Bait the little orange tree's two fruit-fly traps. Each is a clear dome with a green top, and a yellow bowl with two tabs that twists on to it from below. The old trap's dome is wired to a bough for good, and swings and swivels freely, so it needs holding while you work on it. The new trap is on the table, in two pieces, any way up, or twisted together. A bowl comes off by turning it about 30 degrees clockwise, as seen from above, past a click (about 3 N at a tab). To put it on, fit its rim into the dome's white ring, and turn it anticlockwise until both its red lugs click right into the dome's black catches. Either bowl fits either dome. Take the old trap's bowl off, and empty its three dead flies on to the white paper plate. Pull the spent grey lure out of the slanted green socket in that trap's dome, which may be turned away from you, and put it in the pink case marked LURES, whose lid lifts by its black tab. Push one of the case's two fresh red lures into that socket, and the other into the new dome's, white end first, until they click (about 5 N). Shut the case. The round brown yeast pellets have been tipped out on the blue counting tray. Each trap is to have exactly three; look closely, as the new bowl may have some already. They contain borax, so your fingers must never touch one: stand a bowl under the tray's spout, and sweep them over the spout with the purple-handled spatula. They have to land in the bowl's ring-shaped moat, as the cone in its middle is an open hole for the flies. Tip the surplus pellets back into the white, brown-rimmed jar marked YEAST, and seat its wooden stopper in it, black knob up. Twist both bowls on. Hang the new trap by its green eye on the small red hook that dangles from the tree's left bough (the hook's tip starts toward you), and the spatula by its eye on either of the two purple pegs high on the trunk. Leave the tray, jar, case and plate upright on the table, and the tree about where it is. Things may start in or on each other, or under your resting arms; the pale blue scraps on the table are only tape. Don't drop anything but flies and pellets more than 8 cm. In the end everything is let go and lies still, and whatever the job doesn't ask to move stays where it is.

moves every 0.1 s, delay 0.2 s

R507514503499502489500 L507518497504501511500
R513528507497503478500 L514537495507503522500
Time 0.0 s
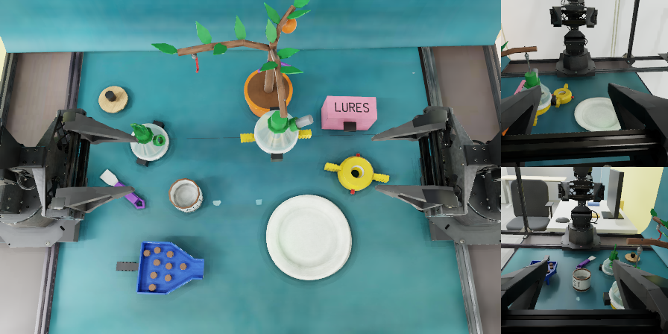C575 R543620286400497498498497600065 L459619285600496501501500400066

R517536508496504472492 L516548493509504528494
R517535509496504471492 L513548494510504529494
R517536510496504470492 L508547495511505529493
R517538510495504469500 L504546495511506528500
R517538510495505468494 L500544496511506528495
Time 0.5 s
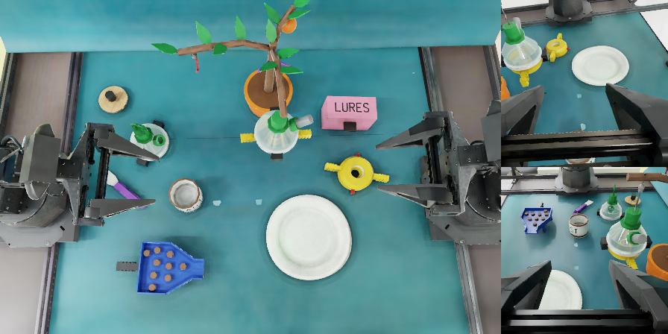C575 R550637289408538502503501600056 L463640283593537498493511401059

R518539509495505468500 L496543497510506528500
R518537509496504468494 L492540498510507528494
R518538509496504468500 L489539499510508528500
R517538510496505469494 L486535500509508528494
R517537510496505469500 L483533501509507528500
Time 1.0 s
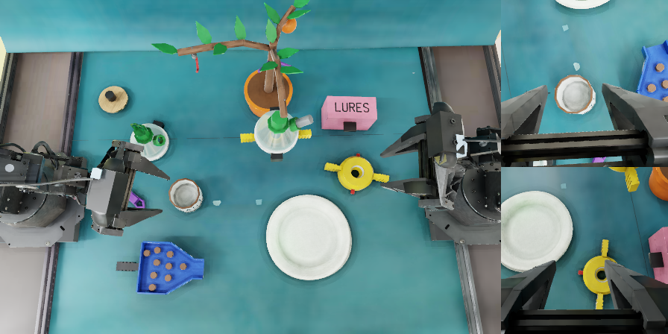C575 R560657293439579504511504599047 L460662281566575498474520406052

R517537510496505469494 L480529502509507528495
R517536510496505469500 L478527502509509527500
R514532509497504473500 L476523504509509527495
R512527508497504477500 L475520505509509528500
R507517506498502485500 L474515506508509528495
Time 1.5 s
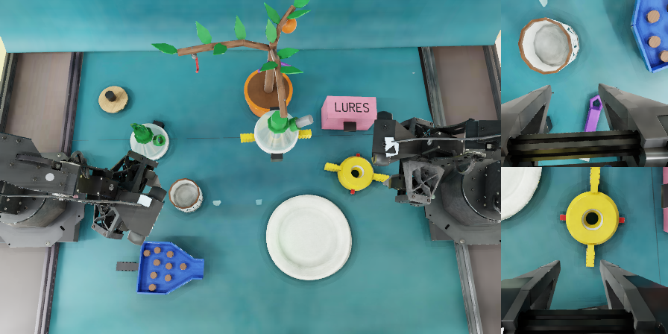C575 R569676297484599501519502598039 L449677282527596504454516413045

R503510505499502491500 L474512506508508528500
R499503504500502496500 L478508506507507524495
R497499503 L481504505506506520500
R497497502 L487501505504504513500
R497496501 L491499503502503509500
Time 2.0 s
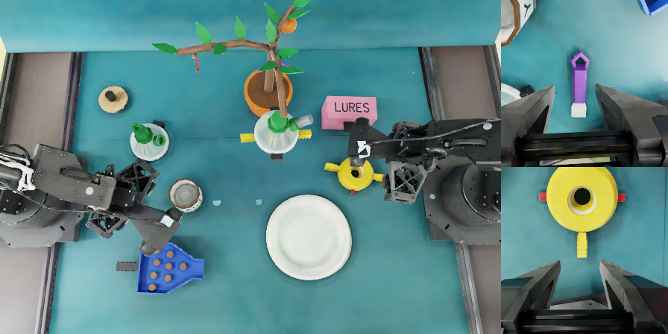C575 R572682298500600500521500598039 L437684284487598514439503421038

R497497501 L496498502501502504500
R496496501 L500497501
R497497501 L501497500
R498497501 L502497500
R498498501 L502497501
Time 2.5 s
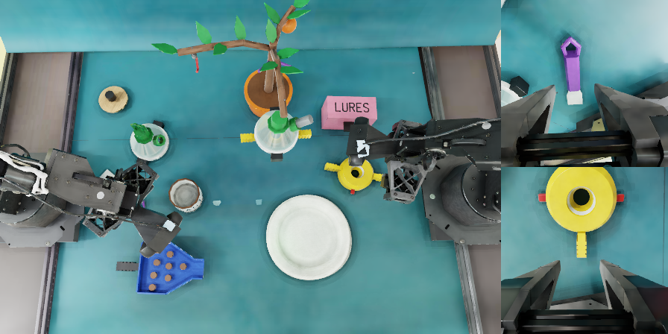C575 R571681298500600500522500598039 L435684285480597516437500423038

L502497501
L501497501
L501498501
L502498500
hold
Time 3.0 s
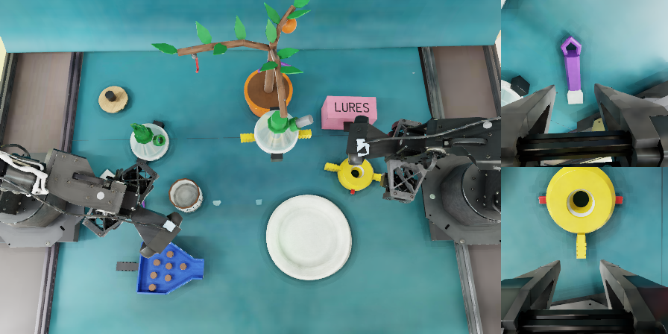C575 R571681298499600500522500598039 L435684285480596517436500423038

hold
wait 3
R503513500 L496512503500498501500
R504522499 L492521506
R507523498499500498500 L489523506500497502500
R509522498 L489522506500497502500
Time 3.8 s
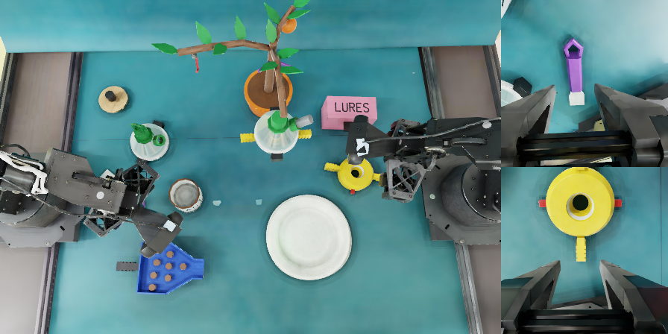C575 R570683299498600500522500598039 L435686285481597516436500423038

R509521498 L490521505500497502500
R508520498499501498500 L490520505500497502500
R508517498 L490518505500497502500
R507512498 L491513504501498502500
R508511498 L491511503
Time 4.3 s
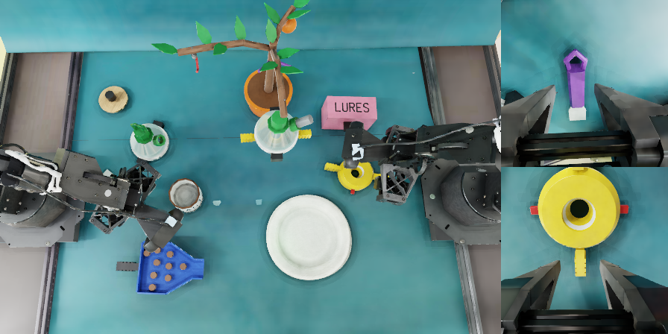C575 R571690299498600500523501597039 L434693287481597515438500422038

R508511498 L491511502
R507512498 L490512502500498503500
R508511498 L490511502500498503500
R507508498 L491508502500498502500
R508506497 L492505502
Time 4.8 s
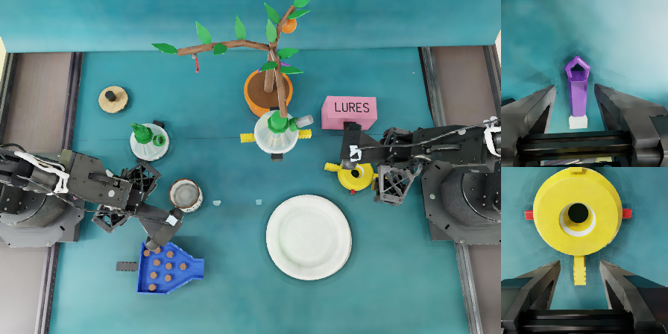C575 R571693299498600500523501597039 L433696288481597515438500421038

R507505497 L492504501
R508505497 L492504501
R506503498499499499461 L494503501500499502463
R505502498500499499461 L498502501500499501463
R504502499500500499476 L498502501500500501477
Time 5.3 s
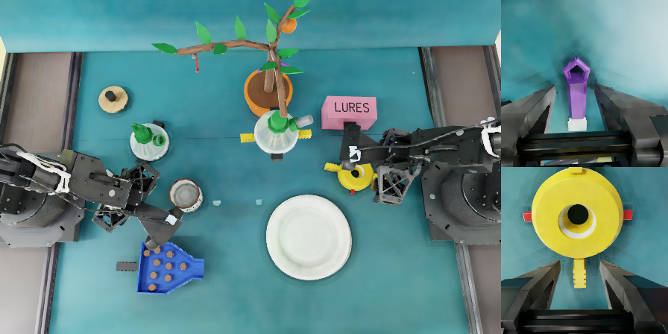C575 R571694298499600499523501597024 L433697288480597515439500421024

R503502498500500499489 L499502501500500501484
R504502498500500499489 L499502501500500501484
R503501499500500500489 L499502501500500501484
R504502498 L499502501
R503502499 L499502501
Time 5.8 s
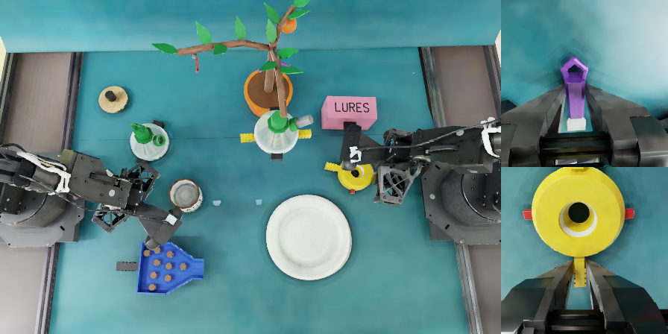C575 R571694299498600499523501597012 L433697288480597515439500421017

R502501499 L499502501
R502501499 L499502501
R502501499 L499502501
R503501499 L499502501
R502501499 L499502501
R502501499 L499502501
L499502501
R500485500 L501490506500499500490
R499469500 L504479510500499498490
R486471494502497508490 L505468512498502498490
R469479488504494517490 L504464511496505498490
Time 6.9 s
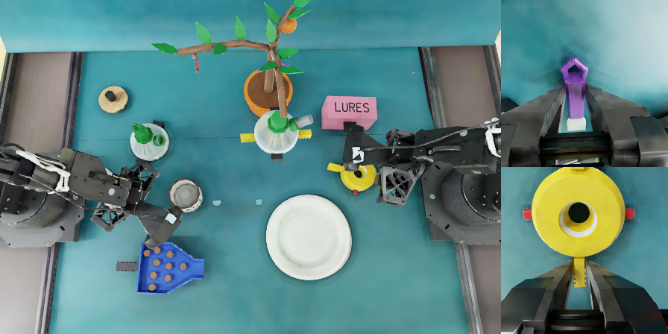C575 R574691298502600498523501597012 L432694289480597515440500420017

R458489477503490524490 L506462503491513496490
R453494469502488528490 L507461495486519495490
R454493461500488530490 L507460489482523495490
R457490455497487530490 L507460488481524495490
R464484450494486529490 L509462487481524495490
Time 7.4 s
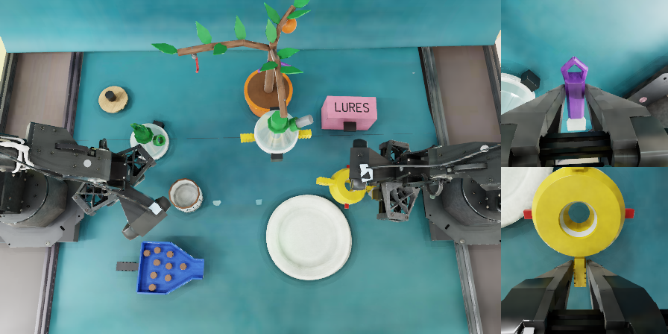C575 R560687287471596499509504600012 L433679290486599504422491438017

R470481447491487529490 L510463487481524495490
R473479450489488527490 L513470486480524496490
R476480456490489525490 L516475486480524496490
R482484473491492517490 L513485490487515497490
R477485481492491517490 L516489490487515498490
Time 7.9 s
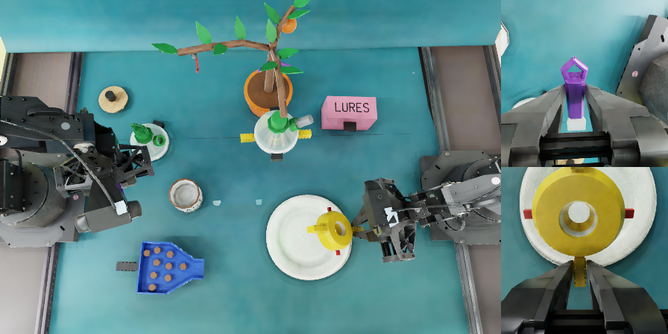C575 R550682265439577480485514598012 L437665285488597480404484478017

R470485484493488521490 L521489488484520497490
R456482489493487526490 L527493487481524496490
R448481495493488528490 L531497486480524496490
R440480501493489530490 L533499485480524496490
R438479502492489531490 L534500485479525496490
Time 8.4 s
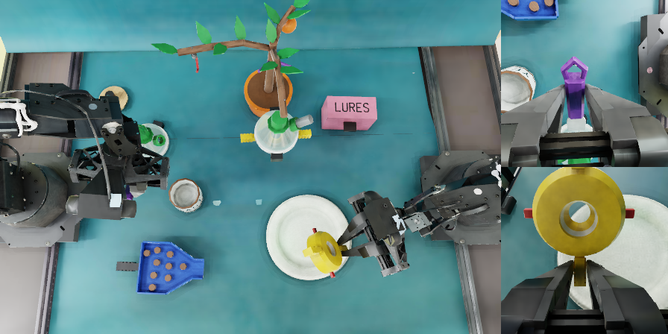C575 R538679258426554461465518592012 L445662281483591462402488514017

R438479503492488532490 L529500487482522497490
R439479504493488532490 L525500488485519497490
R446480505494489529490 L519498490489513498490
R453480505495491526490 L513497491492509498490
R466482504496494520490 L506497493495505499490
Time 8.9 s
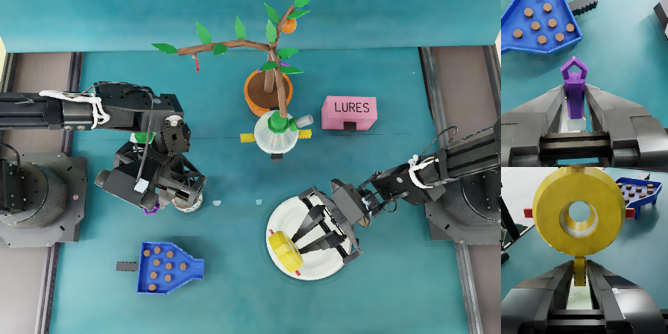C575 R514675258420517443443509582012 L457664277472581449411499546017

R476483503497496515490 L502498495497503500490
R486485503499498510490 L501497496
R490486503500499507490 L502497496
R493488504500500505490 L502496496
R493488505500501505490 L502496496
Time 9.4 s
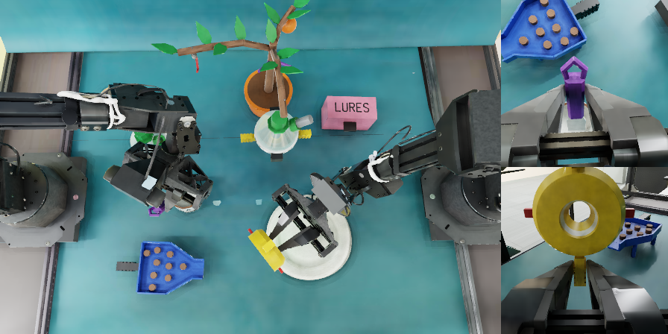C575 R507674258423503437437503578012 L457664277470579447413499549017

R493488504500501505490 L502496496
R493488504500501505490 L501497496
R494490504500501504490 L501498498
R495492504500501503490
R498494502
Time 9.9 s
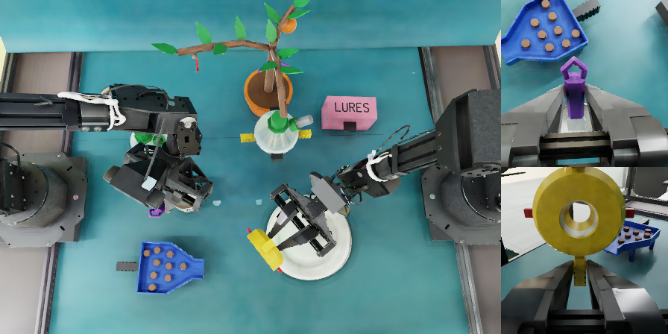C575 R506672259422501437437501578012 L458664276470579447413500550017

R499495500
R499496499
R499497499
hold
hold
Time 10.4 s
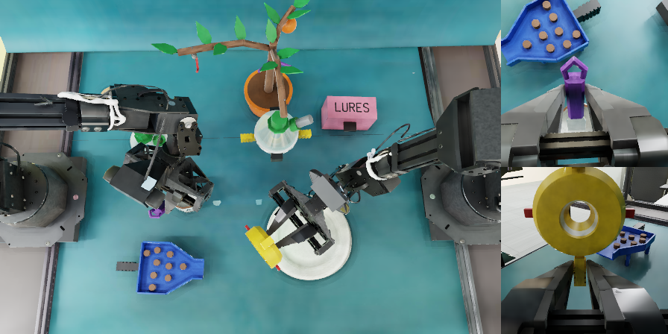C575 R505671259422500438438500578012 L458663276470579446413501550017

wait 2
L499509502
L498519505499500501490
L498525506
L498528508
L497524506504499499490
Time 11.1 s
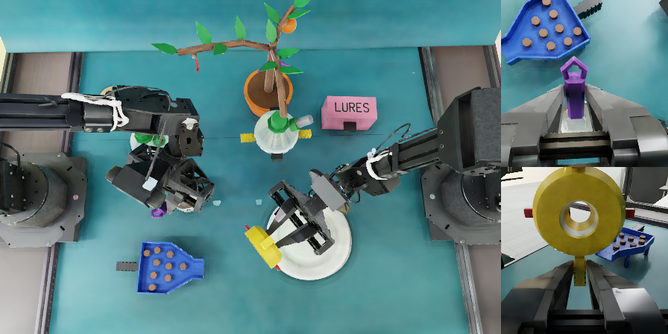C575 R505670259422499438438500578012 L458667276470579446414502551017

L496520503507499497490
L496517501510499495490
L495514498512500494490
L495513497513500494490
L495513497513500493490
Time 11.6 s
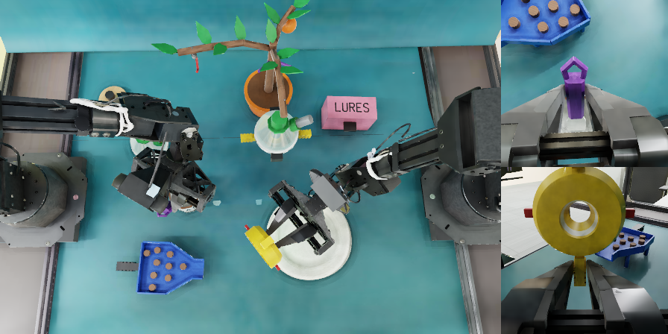C575 R505671259422500438438500578012 L459676278476585454413502550017

L496509499509499496490
L496505500504499498490
L497501501501499500514
L497500502501499500514
L497501502501499501512
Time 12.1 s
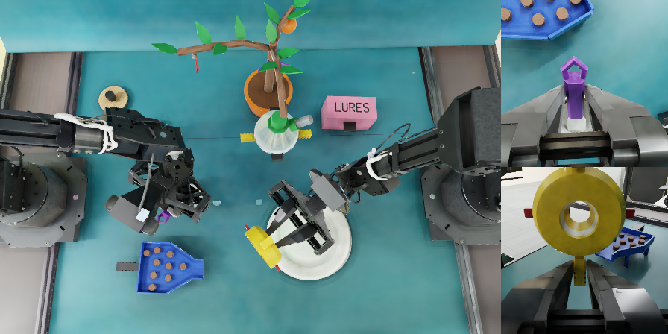C575 R505671259422500438438500578012 L458678276481591464414502551019

L497500502
L503485508502499500500
L508469513502499498500
L515465507509501491500
L520468499516502486500
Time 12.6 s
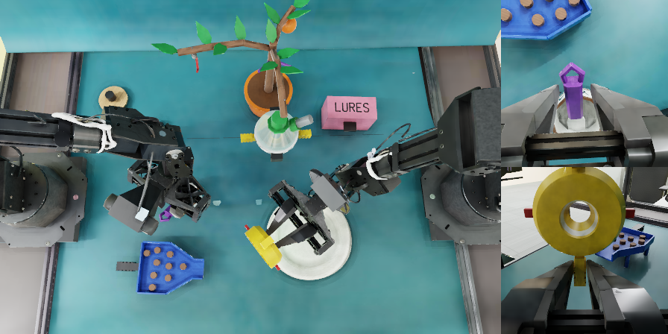C575 R505671259422500438438500578012 L459674278481592465414502551030

L524474487521505481500
L526477481524506478500
L527478481525506476500
L529477482525506475500
L529478481526507476500
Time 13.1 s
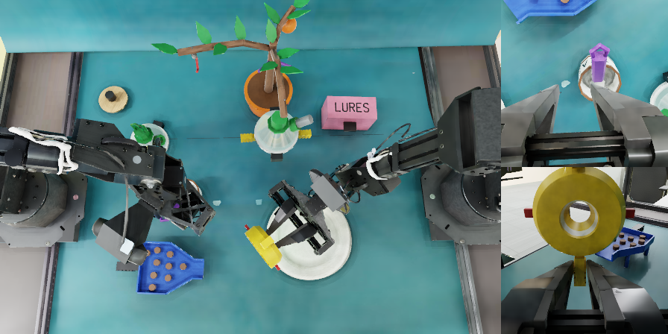C575 R505671259422500438438500578012 L468663273505600495418507557030

L529480482526507477500
L530478482526508476500
L530478481526508476500
L531478481527507476505
L531477479527508476505
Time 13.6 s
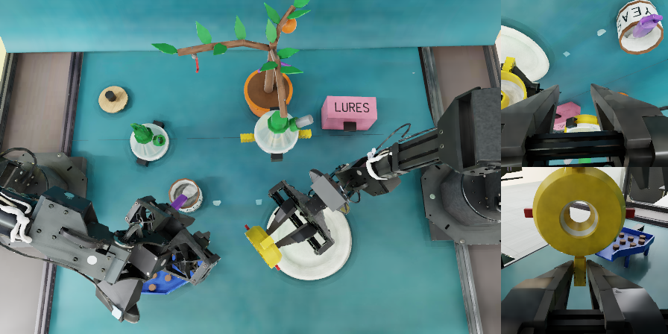C575 R505671259422500438438500578012 L479654265539587530426510567030

L530477479527508476500
L530476479526508476500
L527478482524507479500
L524479483521506481500
L518484488515504486500
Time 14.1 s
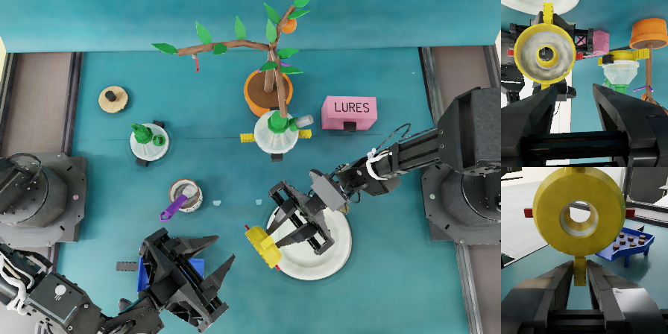C575 R505671259422500438438500578012 L490645256567553553436505576034

L513488492510503490500
L508493496505502494500
L505495496502502496500
L504497498501501497500
L504497498
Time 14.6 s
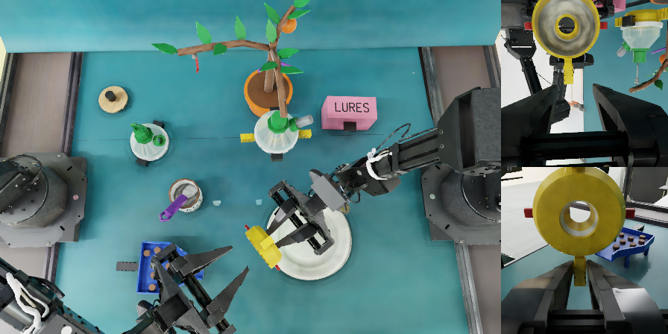C575 R505671259422500438438500578012 L495641254573537557438502579034

L503497498
L503497499
L502498498
L502499498
hold
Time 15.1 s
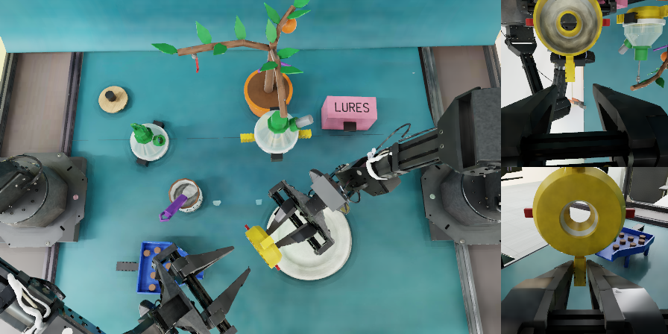C575 R505671259422500438438500578012 L495641253574535557438502579034

hold
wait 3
L509503507500501501500
L516506512
L516506514
L515505515
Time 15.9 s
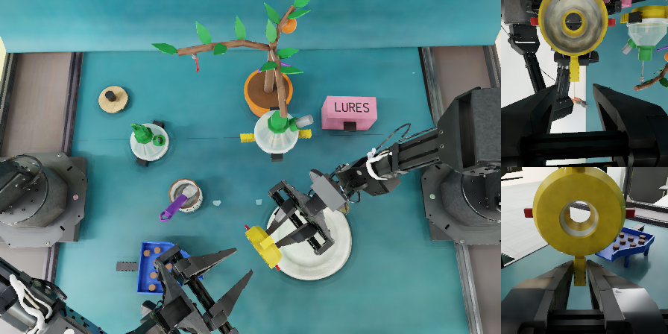C575 R505671259422500438438500578012 L498642253576535555440503580034

L513504512501499502500
L512503510
L511503510
L508503508
L507502508
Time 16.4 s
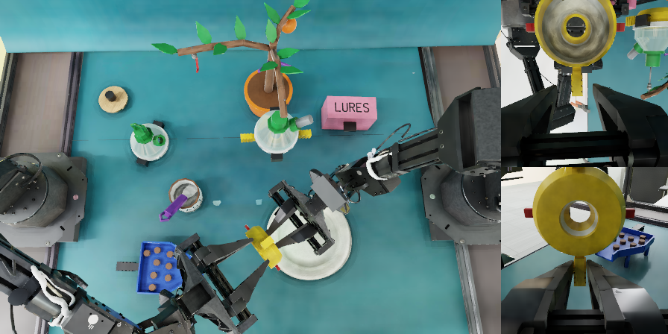C575 R505671259422500438438500578012 L503644257575536556440502580034

L507502508
L507502509
L506502508
L504501507
L502500505
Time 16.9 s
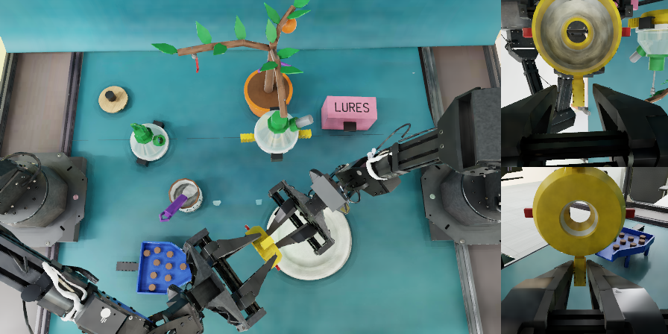C575 R505670259422500438438500578012 L506645259575536556440502580034

L501499504
L501500504
L501499504500500501466
L500499504501500501466
L499500503501500501480
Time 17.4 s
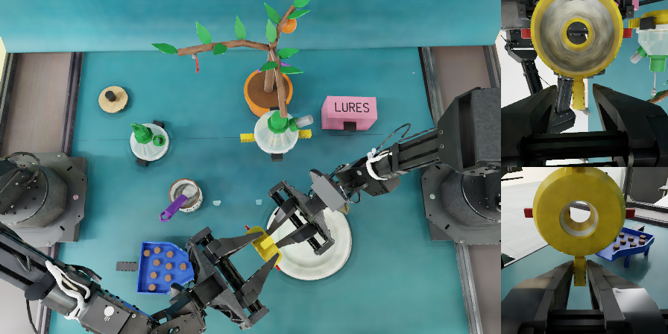C575 R505670259422500438438500578012 L507645259575536556440502580021

L500498502500500500490
L500498502500500500490
L500499502500500500490
L500499502
L499499502
L499499502
L499499501
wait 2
R502501500500500500525
R502500502499500500525
R502502501500500499519
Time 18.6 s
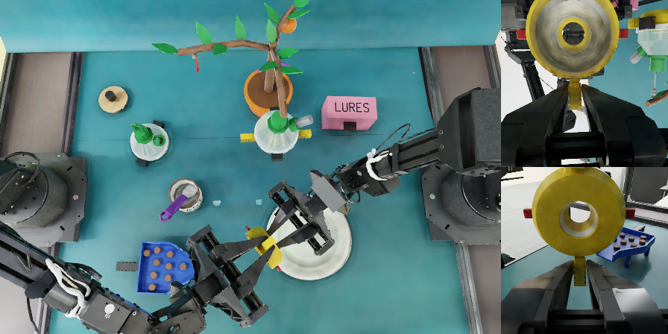C575 R505670259422499438438500578017 L507645260575536556440501580012

R502501501 L499499498
R516502510 L499500498
R530500520 L499499497
R537502525509501499500 L500500498
R539504522516502498500 L499500498
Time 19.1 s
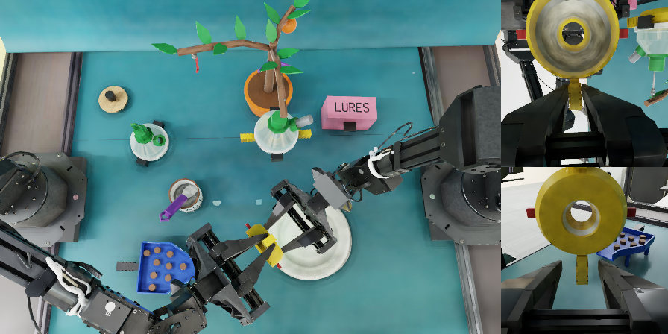C575 R509670262422499438438501578036 L507645261574536556439501580012

R540509515524502496509 L498501491494501508490
R539512512529503494509 L497502484489502516490
R534515513532504493510 L497506478485502521490
R530517516532504492506 L498508476483502522490
R523520521532505492500 L498509476483501523490
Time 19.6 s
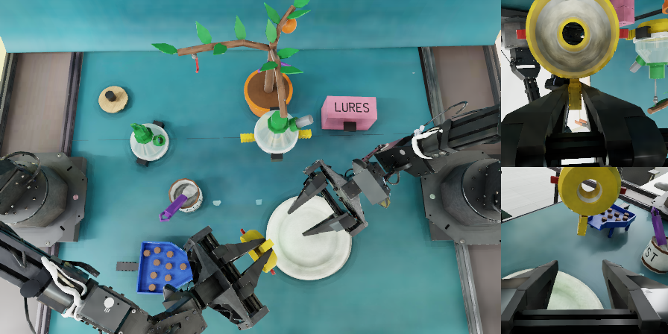C575 R523671271419523446442474577047 L505647257568553551442497581012

R517521523532504492500 L499510478483501523490
R510519527531504491500 L499517480483501524490
R506518529531504491500 L498520482483500524490
R508517532531503489500 L498525486483500524490
R509515534530503487500 L499529488484501524490
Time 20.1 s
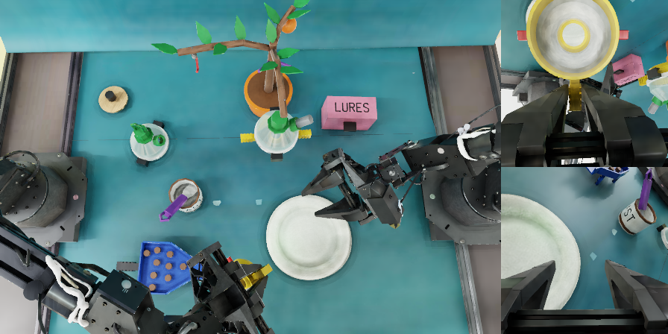C575 R529677283419551472444443560050 L503651247545584531447497585012

R513511535529502485500 L499537493484501525490
R516508534528501484500 L498542496483501525490
R522505534527500481500 L498546500483500525490
R525503532526500479500 L498547501483500524490
R532500531525498477500 L498547502484500524490
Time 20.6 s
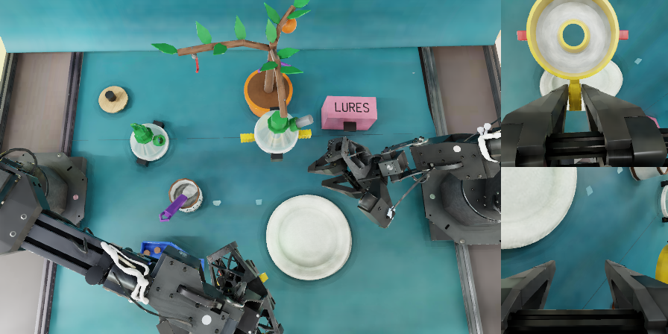C575 R535681298431573502432435534050 L501665244510599510451497587012

R536497528523497475500 L497548502484501524490
R539496523517498472500 L497542501485501521490
R538496518514498469500 L498535501487500518490
R527498517513497468500 L499524500490499513490
R518500518513496467500 L499517498493499509490
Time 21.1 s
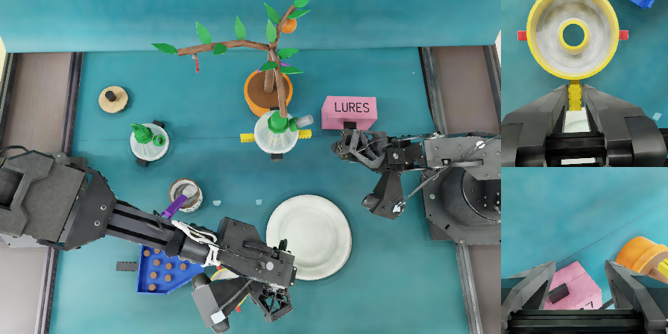C575 R550679311461588528411456512050 L499684246478597490455499589012

R508501521513496467500 L500509496495500505490
R501500523514496467500 L501504496497500502490
R498500515509496478500 L502502497
R499501507504497489500 L501502498
R499502503502498495500 L502502497
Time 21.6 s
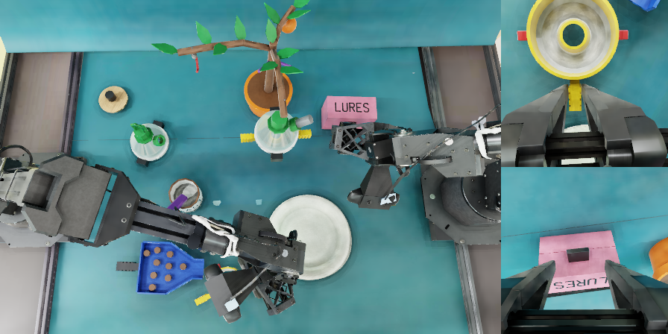C575 R554678319498590544400496505050 L499687246471595486455500589012

R500502501501498497500 L502502497
R499502501501498497500 L501502499
R499502501501498497500
R500502501501499498500
hold
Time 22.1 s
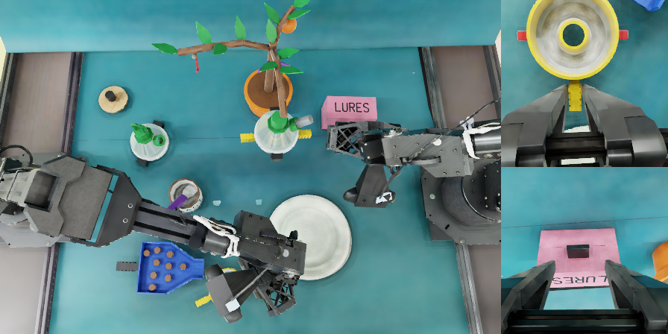C575 R554678319500590544400499504050 L499688245470594484455501589012

hold
hold
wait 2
R503509506499501499500 L498508500498500500490
R506518513499501498500 L496516500496499500490
R508523516 L495518501497499501490
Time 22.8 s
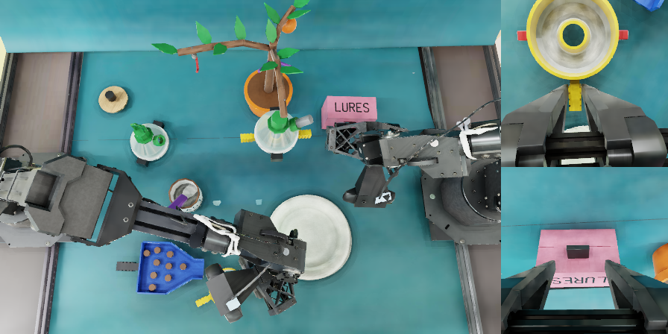C575 R554679319501589545400500502050 L499688245471594483455502589012

R510523516498501498500 L494517501
R509520511 L496513501
R507516508 L495512500
R507511504 L495509501
R507506501 L496506501
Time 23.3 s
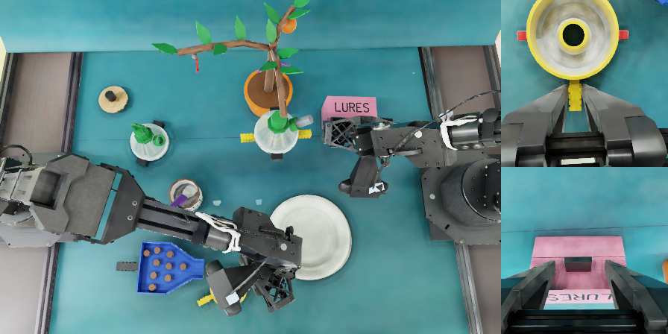C575 R554687325502590543400501503050 L499694245472594480454505589012

R508504501 L497502501500499501520
R507503501 L498502501500499501520
R507503500499502499460 L498501500500500501515
R507503500499502499460 L497502501
R505502500500501499465 L497502500
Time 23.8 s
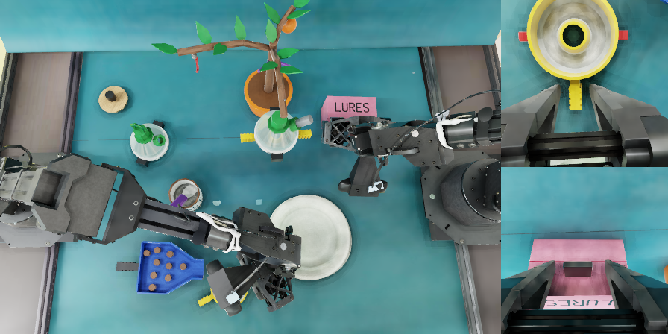C575 R555688326502590543400501502036 L499694245472594479454505589030

R504502500500501500474 L498502501
R503501500500501500474 L498501501
R503501500500501499474 L497502500
R503501500 L504482504501499499500
R502501499 L509464507
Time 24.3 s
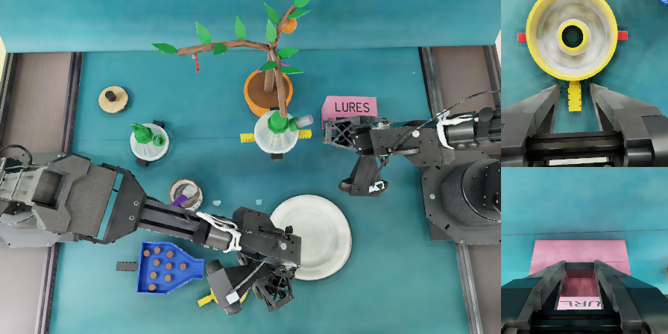C575 R555688326502590543400501503027 L499694245471594480454505589030

R502501500 L502450508506491499500
R502501500 L490444508511483499500
L481440506515477499500
L473443505517475500500
L470444502518475500505
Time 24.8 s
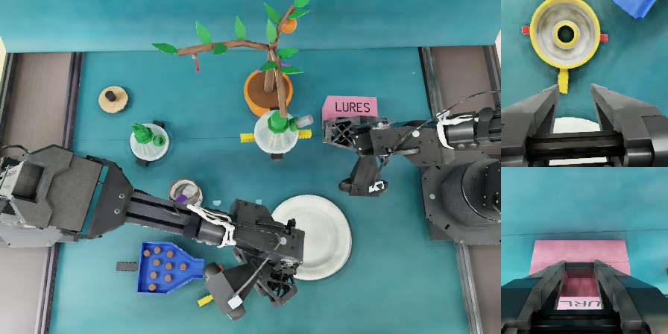C575 R555688326502590543400501503027 L496678250472595485438493578030

L469445502518476500505
R502501500 L469447503517475500500
L470449504517474499500
L473457506515474496500
L475465505513474494500
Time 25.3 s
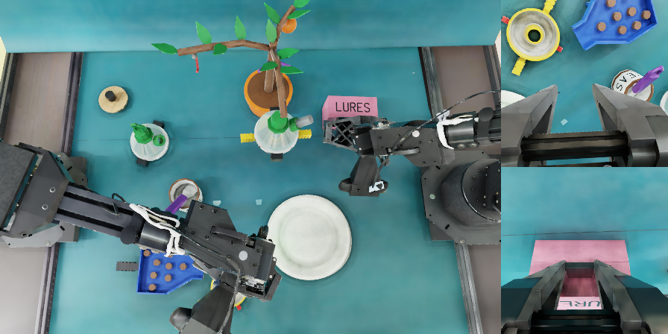C575 R555688326502590543400501503027 L483657252472596500412474540034

L479475505511474490500
L483483506509473487500
L485489506508473485500
L486492506508473484500
L486493505508474484500
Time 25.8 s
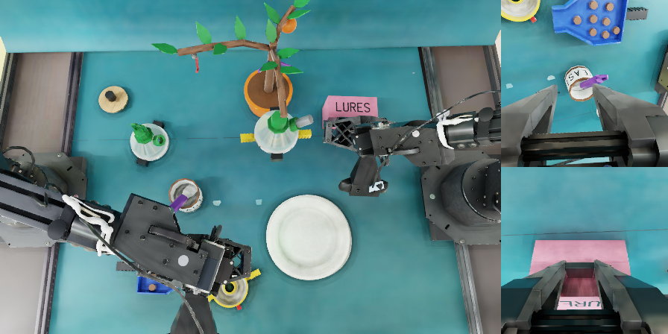C575 R555688326502590543400501503027 L474647255483598507402483493034

L487494504508474483500
L487494505507474483500
L487494506507474483500
L488495507508474483500
L488495507508474483500
